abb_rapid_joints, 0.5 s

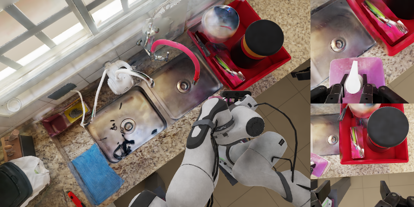R joints 9 -67 -41 -130 -34 88 -18, 201 -591 462, 26 -2 -97, -9 -100 0, 88. L joints -38 20 -35 -113 39 142 -63, 253 -350 207, 30 -22 -93, -59 -81 1, 29. Camera 318 16 1214, 13 -9 -99, -58 -82 0
T_ROB_R: MoveAbsJ [8.8,-66.6,-40.5,-130.0,-33.6,88.0,-17.5], vmax, fine, tool0;
T_ROB_R: g_MoveTo 88.0;
T_ROB_L: MoveAbsJ [-38.0,20.4,-34.7,-112.9,39.2,142.2,-63.0], vmax, fine, tool0;
T_ROB_L: g_MoveTo 29.3;

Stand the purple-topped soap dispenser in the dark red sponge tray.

T_ROB_R: g_MoveTo 88.2;
T_ROB_L: MoveAbsJ [-31.0,8.9,-34.6,-126.8,33.5,148.4,-60.4], vmax, fine, tool0;
T_ROB_L: g_MoveTo 0.4;
